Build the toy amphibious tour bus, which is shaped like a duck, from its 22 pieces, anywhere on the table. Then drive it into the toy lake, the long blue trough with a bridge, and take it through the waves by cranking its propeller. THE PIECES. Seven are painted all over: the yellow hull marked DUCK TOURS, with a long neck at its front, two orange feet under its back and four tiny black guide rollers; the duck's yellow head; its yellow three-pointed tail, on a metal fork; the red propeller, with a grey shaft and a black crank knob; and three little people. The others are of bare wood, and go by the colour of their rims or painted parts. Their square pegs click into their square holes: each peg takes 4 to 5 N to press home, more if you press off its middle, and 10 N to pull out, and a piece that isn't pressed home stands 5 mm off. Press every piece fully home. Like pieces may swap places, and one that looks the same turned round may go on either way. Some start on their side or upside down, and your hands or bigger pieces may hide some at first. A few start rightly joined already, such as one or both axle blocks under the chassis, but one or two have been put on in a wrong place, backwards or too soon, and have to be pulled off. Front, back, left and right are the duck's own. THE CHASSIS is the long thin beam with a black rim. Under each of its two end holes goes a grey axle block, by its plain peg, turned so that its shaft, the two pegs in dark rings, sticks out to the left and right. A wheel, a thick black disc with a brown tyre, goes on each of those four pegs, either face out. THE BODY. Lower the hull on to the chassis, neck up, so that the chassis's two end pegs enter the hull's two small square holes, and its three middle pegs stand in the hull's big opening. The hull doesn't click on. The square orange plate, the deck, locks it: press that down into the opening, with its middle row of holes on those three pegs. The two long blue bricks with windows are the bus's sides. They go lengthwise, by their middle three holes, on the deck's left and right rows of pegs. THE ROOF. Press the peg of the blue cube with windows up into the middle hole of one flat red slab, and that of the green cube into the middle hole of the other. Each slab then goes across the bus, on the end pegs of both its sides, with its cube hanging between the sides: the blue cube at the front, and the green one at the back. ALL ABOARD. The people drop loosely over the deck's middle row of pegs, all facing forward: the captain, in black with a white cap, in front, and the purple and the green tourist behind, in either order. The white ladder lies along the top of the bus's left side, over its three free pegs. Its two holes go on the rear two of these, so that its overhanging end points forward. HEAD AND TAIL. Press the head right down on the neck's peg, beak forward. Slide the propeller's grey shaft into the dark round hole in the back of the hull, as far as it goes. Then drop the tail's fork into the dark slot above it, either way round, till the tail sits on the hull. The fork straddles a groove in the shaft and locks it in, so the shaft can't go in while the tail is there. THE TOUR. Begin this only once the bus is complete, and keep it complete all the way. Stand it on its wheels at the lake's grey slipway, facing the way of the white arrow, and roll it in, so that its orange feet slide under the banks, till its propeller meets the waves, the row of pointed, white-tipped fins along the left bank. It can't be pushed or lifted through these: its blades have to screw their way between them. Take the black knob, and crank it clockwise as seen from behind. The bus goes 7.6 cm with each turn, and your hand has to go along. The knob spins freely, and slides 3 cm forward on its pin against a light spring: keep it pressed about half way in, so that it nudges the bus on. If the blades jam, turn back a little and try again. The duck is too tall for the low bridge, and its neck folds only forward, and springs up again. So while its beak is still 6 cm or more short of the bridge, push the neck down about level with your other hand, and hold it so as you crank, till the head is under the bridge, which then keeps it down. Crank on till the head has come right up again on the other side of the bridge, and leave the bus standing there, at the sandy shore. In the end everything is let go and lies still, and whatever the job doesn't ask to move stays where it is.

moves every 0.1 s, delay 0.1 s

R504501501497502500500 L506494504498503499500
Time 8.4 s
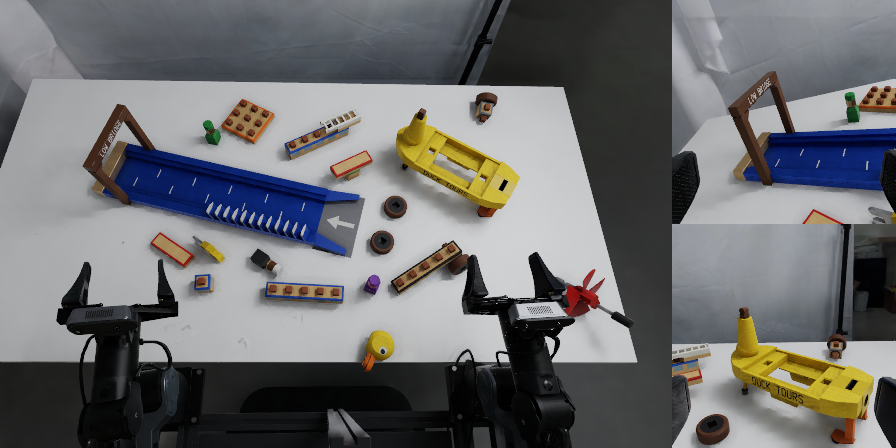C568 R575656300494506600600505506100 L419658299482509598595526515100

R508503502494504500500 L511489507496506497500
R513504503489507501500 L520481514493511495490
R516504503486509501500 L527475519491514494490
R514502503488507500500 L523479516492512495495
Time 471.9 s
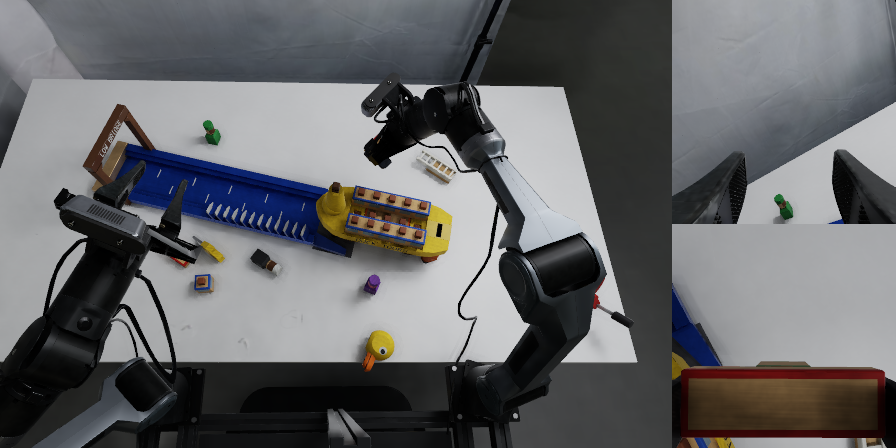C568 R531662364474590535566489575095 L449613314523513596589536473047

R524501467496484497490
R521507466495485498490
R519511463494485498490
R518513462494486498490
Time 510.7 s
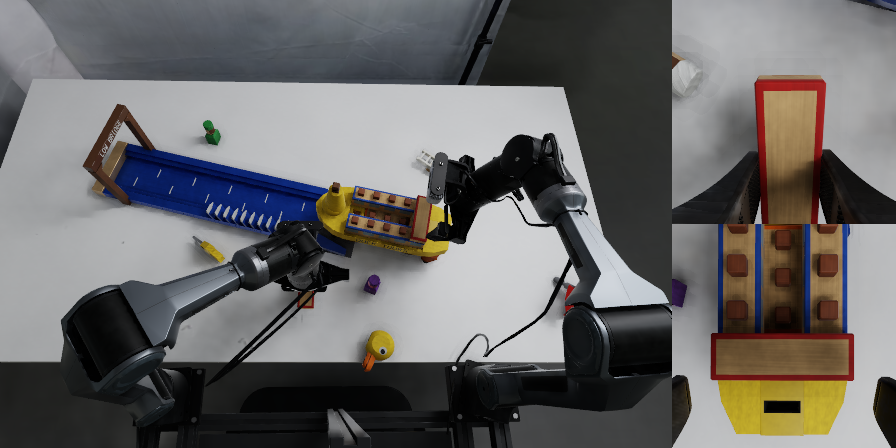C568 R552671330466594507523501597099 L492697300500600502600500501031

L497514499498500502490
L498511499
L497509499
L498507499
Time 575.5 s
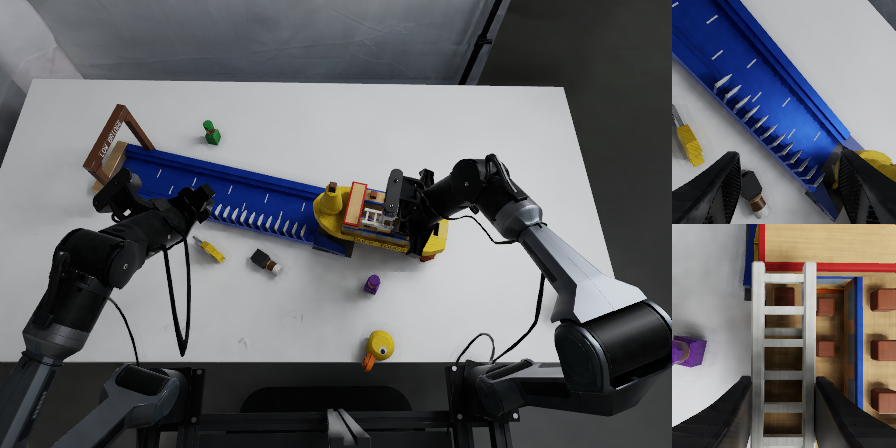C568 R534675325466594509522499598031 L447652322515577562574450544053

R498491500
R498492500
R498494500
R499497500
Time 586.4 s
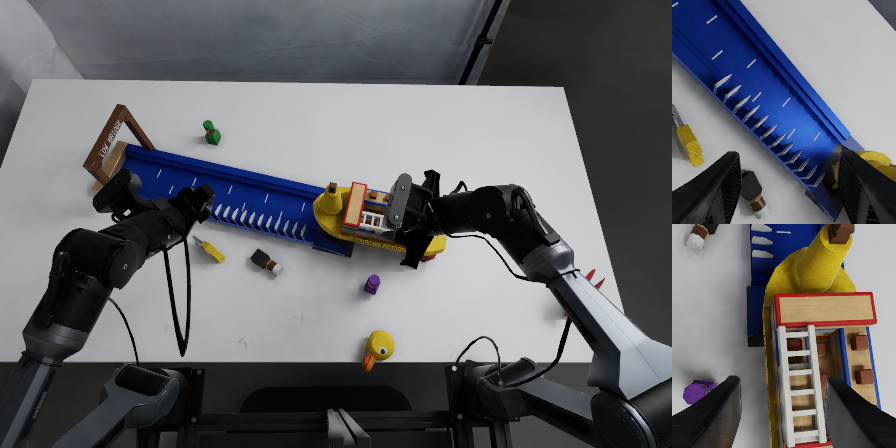C568 R529662319454584527530487594044 L447652322515577562574450544053

R493523478498507505500
R497526478497507503500
R500528478496506502500
R500518486497504502500
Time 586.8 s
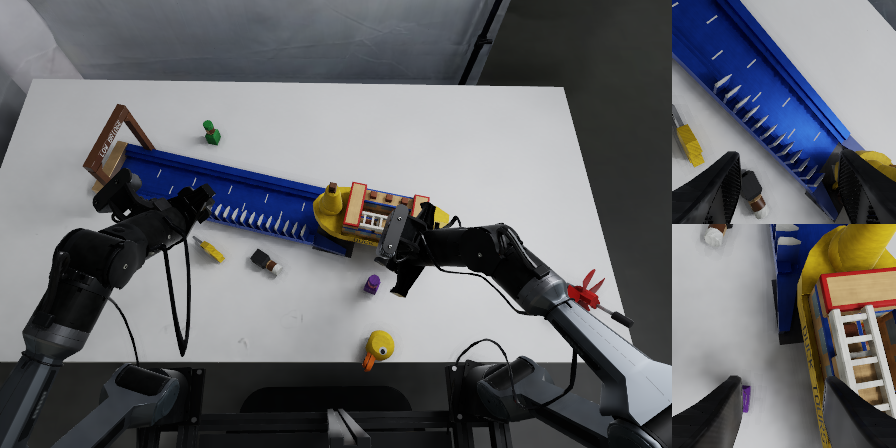C568 R527671310453584527537491592043 L447652322515577562574450544053

R501514489497503501500
R501513490498503500500
R502514489498503500500
R502513490498502500500
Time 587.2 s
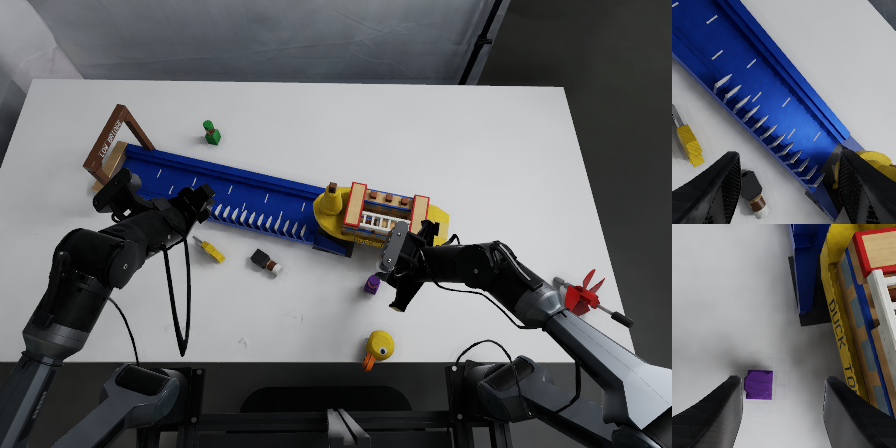C568 R529678305454585525540495591043 L447652322515577562574450544053

R502510492498502500500
R500505495
R500503496
R500503497499501500500
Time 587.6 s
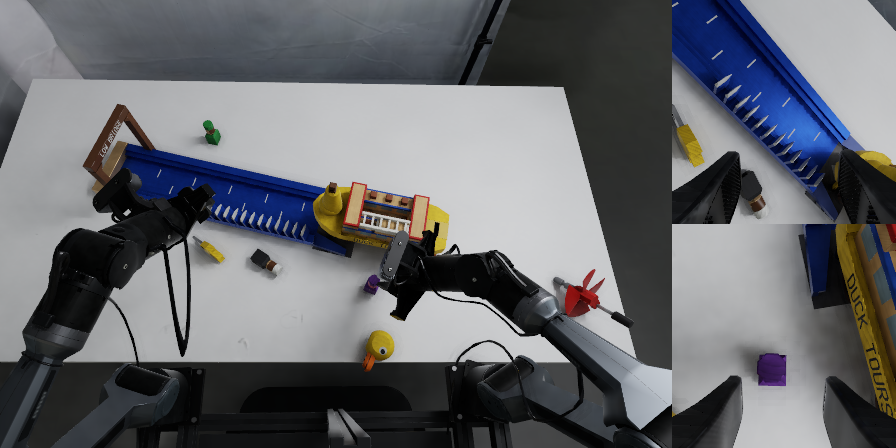C568 R530682302455586523541498591043 L447652322515577562574450544053

R501504496
R501505496499501500500
R501506495498501499500
R500504497
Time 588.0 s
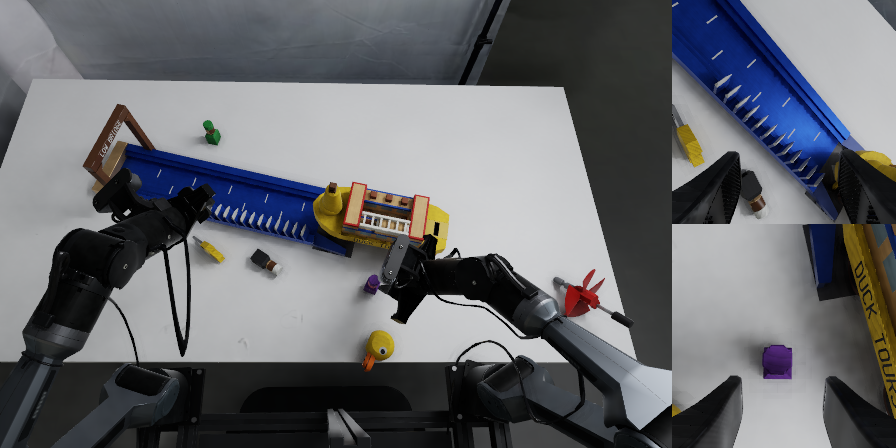C568 R531683301456587522542499591043 L447652322515577562574450544053

R499502498
hold
hold
hold
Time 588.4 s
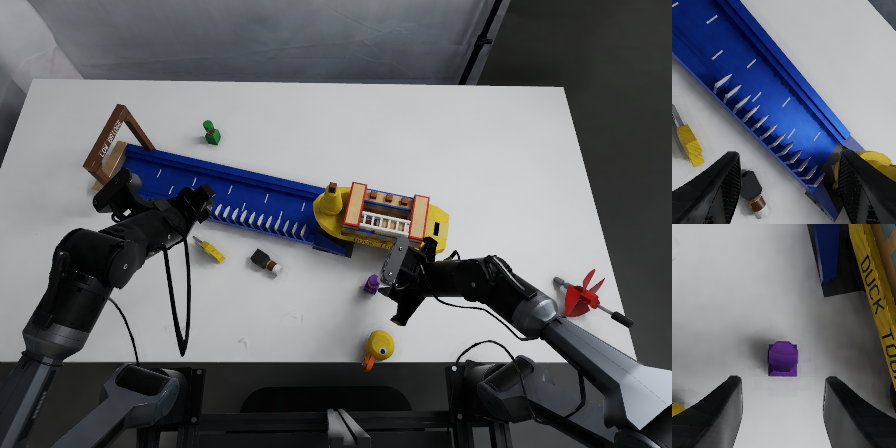C568 R530684300456587521542500591043 L447652322515577562574450544053

hold
hold
hold
hold
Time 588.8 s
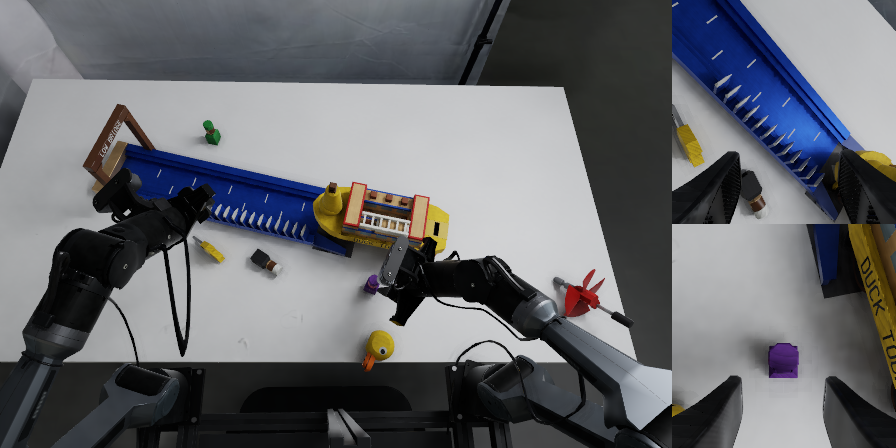C568 R530684300456587521543500590043 L447652322515577562574450544053

R498505502
R495509503
R492516505
R489520505
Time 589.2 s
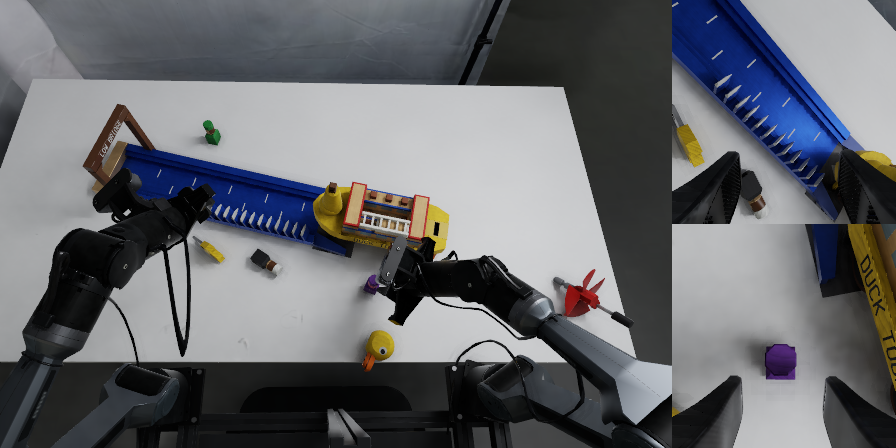C568 R530686301457587522543499590043 L447652322515577562574450544053

R488520505
R489518506
R491515505
R493512504
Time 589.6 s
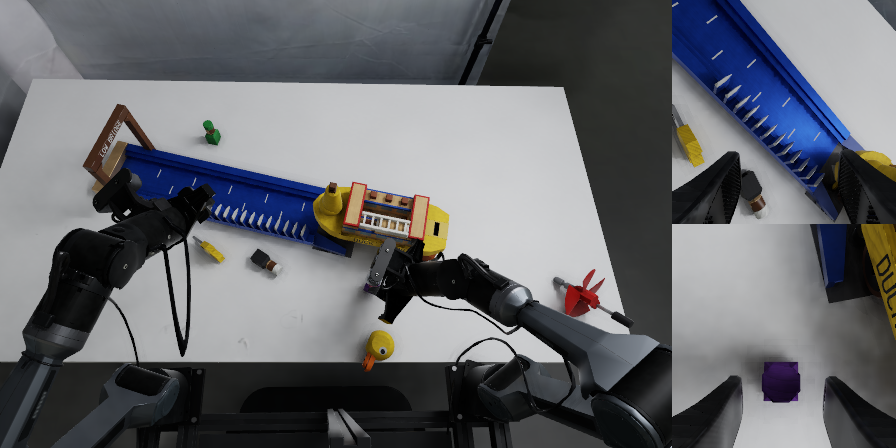C568 R526692302457587521543499590043 L447652322515577562574450544053

R495509502
R496507501
R498504500
R499502500
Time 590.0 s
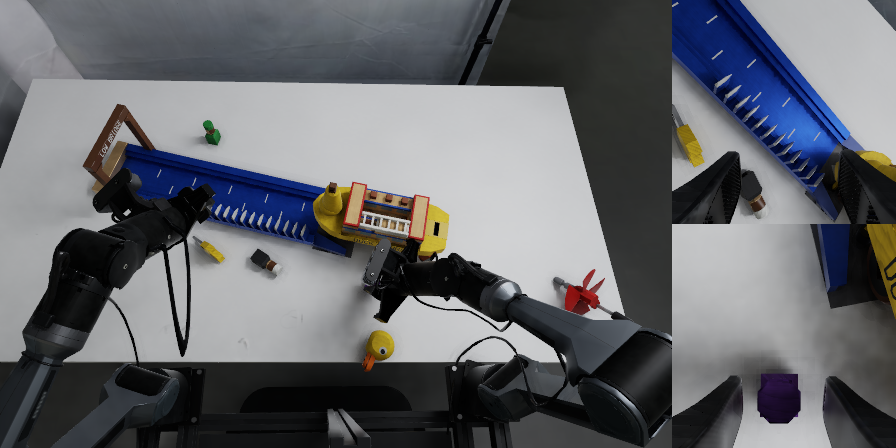C568 R525695303456587522543499590043 L447652322515577562574450544053

hold
hold
hold
hold
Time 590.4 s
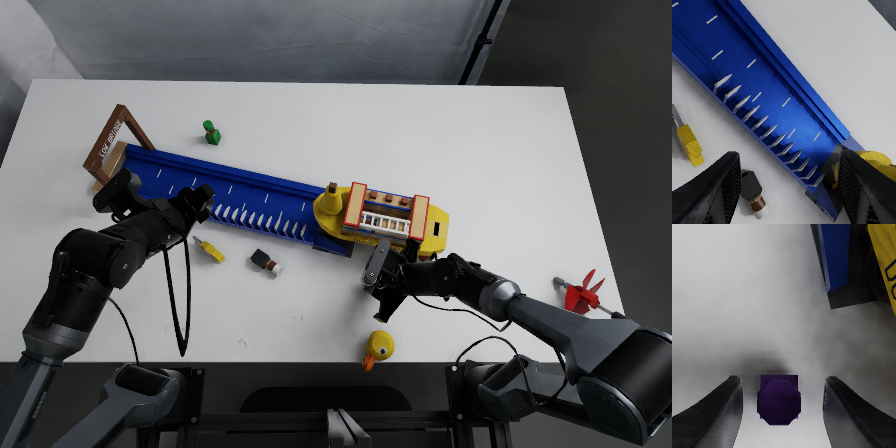C568 R525695303456587522543499590043 L447652322515577562574450544053

R499501500500499500460
R499501500500499500460
R500500500500499500472
R500500500500500500481
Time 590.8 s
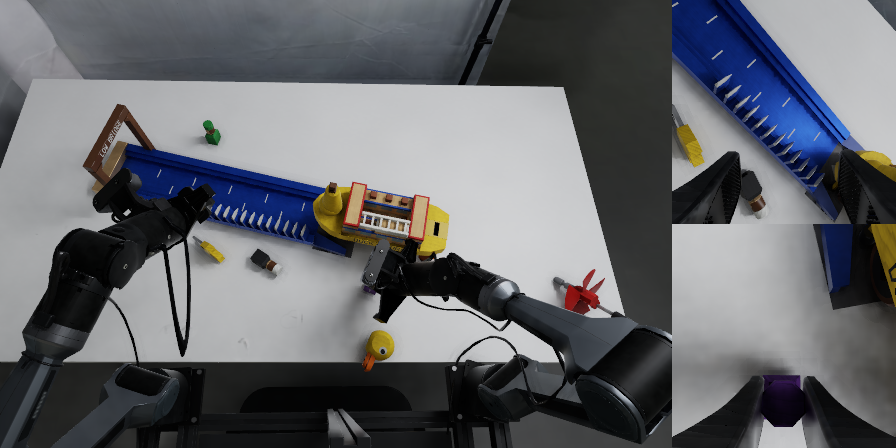C568 R525695303456587521542499591020 L447652322515577562574450544053

R500500500499500500481
R500500500499500500481
R499495499
R499490499
R499481499
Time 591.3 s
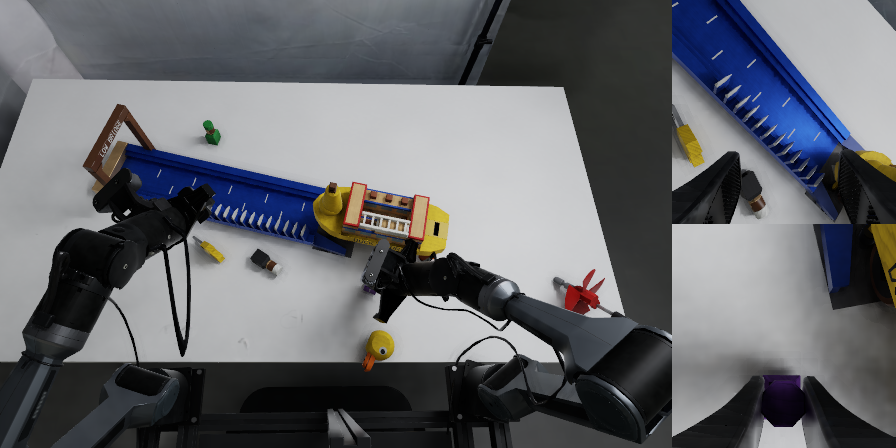C568 R525695303456587521542499591020 L447652322515577562574450544053

R499472500
R499474500
R500479499
R500488499
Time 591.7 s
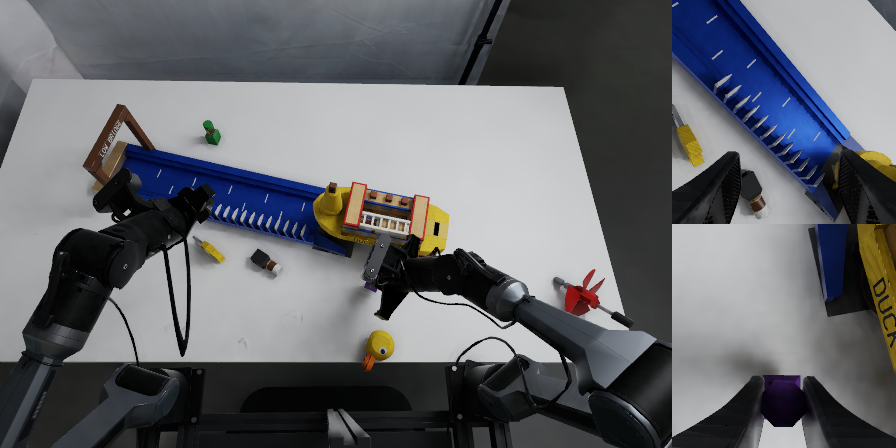C568 R525689303457588521542499591020 L447652322515577562574450544053

R500491500
R500494500
R499494500
R499494500
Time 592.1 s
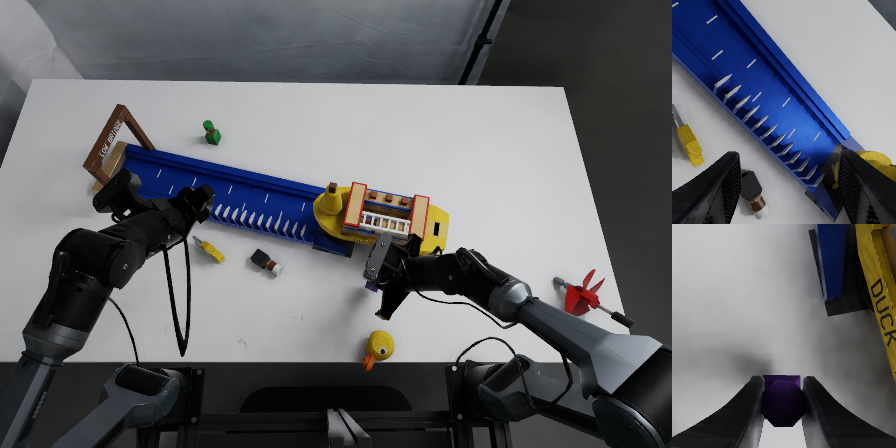C568 R525688303457588520542500591020 L447652322515577562574450544053

R499494500
R499494500
R499494500
R499494500
R499494501
R499495501
R500497500
